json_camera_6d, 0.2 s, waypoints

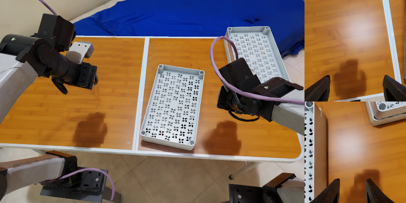R 253 -6 652, 16 -3 99, 96 22 -15, 29. L -208 -70 630, 14 11 98, 97 19 -16, 60. Camera 731, -5 -50 -87
{"right": {"position": [0.253, -0.006, 0.652], "rotation": [0.218, -0.974, -0.060, 0.963, 0.224, -0.147], "gripper": 0.029}, "left": {"position": [-0.208, -0.070, 0.630], "rotation": [0.205, -0.975, 0.084, 0.969, 0.189, -0.159], "gripper": 0.060}}

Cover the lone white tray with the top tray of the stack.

{"right": {"position": [0.319, -0.014, 0.633], "rotation": [0.175, -0.984, -0.032, 0.972, 0.178, -0.152], "gripper": 0.030}, "left": {"position": [-0.207, -0.070, 0.630], "rotation": [0.209, -0.975, 0.081, 0.968, 0.194, -0.160], "gripper": 0.060}}
